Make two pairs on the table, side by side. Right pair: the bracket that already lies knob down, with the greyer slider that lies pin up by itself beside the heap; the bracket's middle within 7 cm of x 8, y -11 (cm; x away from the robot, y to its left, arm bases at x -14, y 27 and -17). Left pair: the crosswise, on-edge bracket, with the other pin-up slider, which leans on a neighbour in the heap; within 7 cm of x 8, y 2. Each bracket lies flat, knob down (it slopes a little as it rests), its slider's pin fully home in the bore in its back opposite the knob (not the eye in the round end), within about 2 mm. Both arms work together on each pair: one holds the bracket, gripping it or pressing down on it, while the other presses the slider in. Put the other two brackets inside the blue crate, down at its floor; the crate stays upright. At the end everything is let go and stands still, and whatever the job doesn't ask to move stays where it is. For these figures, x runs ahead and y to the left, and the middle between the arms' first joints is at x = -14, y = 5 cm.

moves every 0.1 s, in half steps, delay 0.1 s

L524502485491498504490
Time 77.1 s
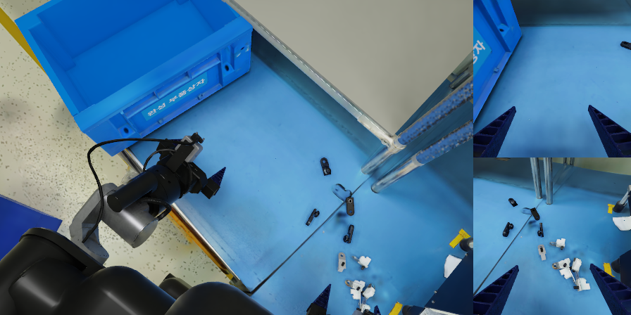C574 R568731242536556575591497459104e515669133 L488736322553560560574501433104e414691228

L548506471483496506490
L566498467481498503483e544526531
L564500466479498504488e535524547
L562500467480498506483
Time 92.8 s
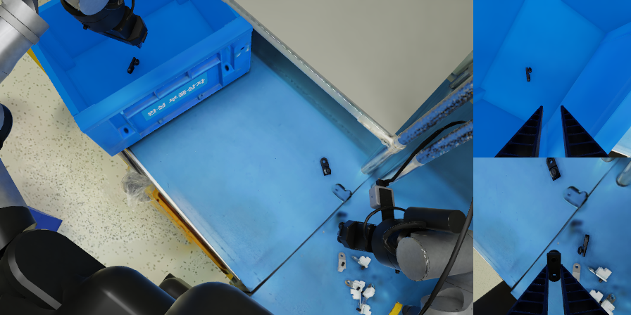C574 R563730273470592524593534486018e582677198 L448703376513597521593496463027e405636309

R473484470483526521490
R476486477483526518490e523478488
R480488484482526512490e531468492
R489492486478526507490
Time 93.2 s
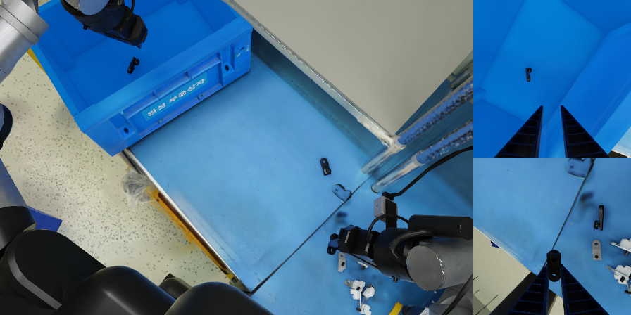C574 R557727267461590519582543462018e583676196 L448703376513597521593496463027e405636309

R486494493478526507490
R490496495477528505490
R491498501478528502490e520472513 L517476496496484498500
R492500503478528500490e525464513 L532452491495468496500
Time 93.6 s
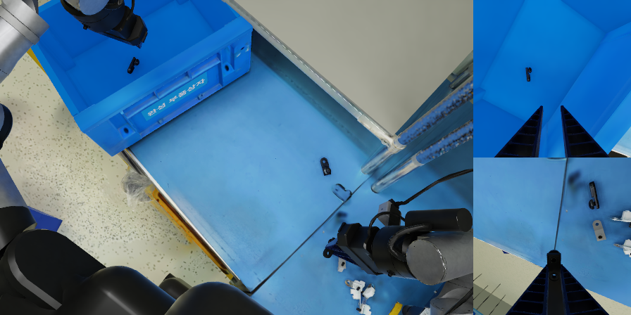C574 R555725266460591512569539439018e585673198 L448702375513597520594495465027e406636309

R499504498479528497490 L549448487494466494500
R494506499479528497490 L554458480494466494500
R495508496478530495490 L558470475494466494500
R495508496480530494490e514476510 L558476472494468494500
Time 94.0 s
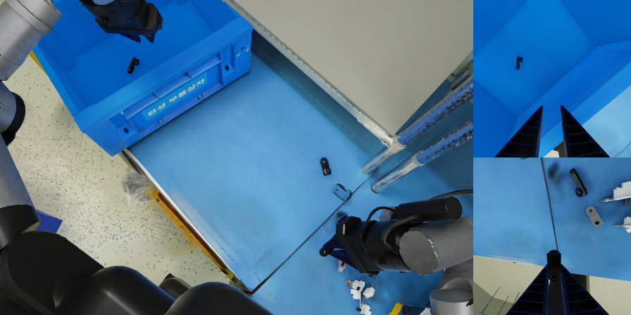C574 R554726266464593505553526419018e587669202 L458693372511598519599490492027e411635312

R496510493481530493490e517470508 L560484468494470494500
R499512491480528491490 L561486465496470493500
R496512491482528490490 L560494464496472493500e517490508
R496512491484530489490 L560498464495474496500e520488509
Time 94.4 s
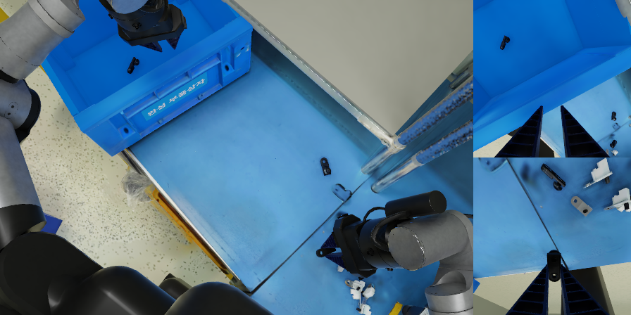C574 R553728264469595499533510406018e589666204 L470690365511598517597486517027e416636314

R495514489484528489490e509484506 L557502466495472496500
R494516487484528489490e510480508 L561508465496474493500
R499518487484530486490 L558514465496474493505
R496520486486530485490 L558516465495474492505
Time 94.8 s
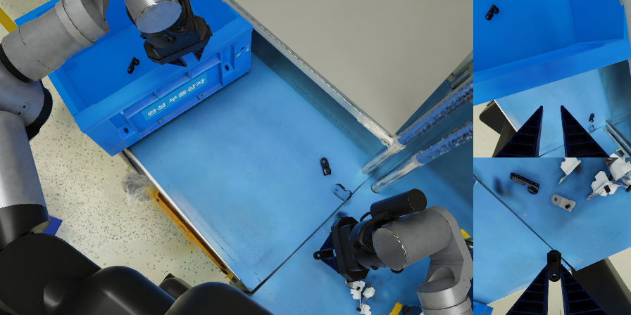C574 R552731262476597494510496401018e590664205 L483691358512598516590483539028e420636315

R495520484489528486490 L558520468495474492507e518502505
R495520482489528486490e505490504 L556524469495474492500e518502505
R496522479487530484490e506488506 L553528468496476493507
R500522481490528480490 L556530469496476491505
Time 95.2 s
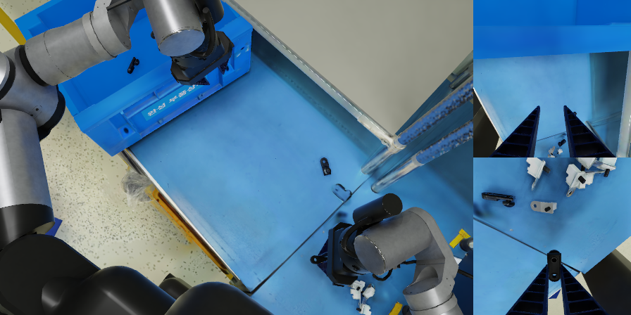C574 R552735259485598489485487402018e589664206 L494696351515598515579479558037e425638316

R495522482491528482490 L554532470495476489507
R494522480492528484490 L550536470495478492505
R496524479494530483490e500496507 L550540470495478492507
R494526480494530483490e500494512 L550540470495478489500
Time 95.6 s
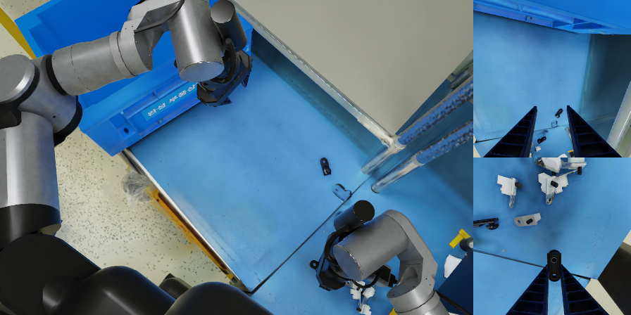C574 R552740255495599485460484410018e588666207 L506703345519597515565476572045e429644317

R500524481494528480490 L547542470493478490506
R495526482495528482490 L547542470493478490500
R494528480497528481490 L548542471493478490507
R496528479497530481490e491504515 L548542471491478489505
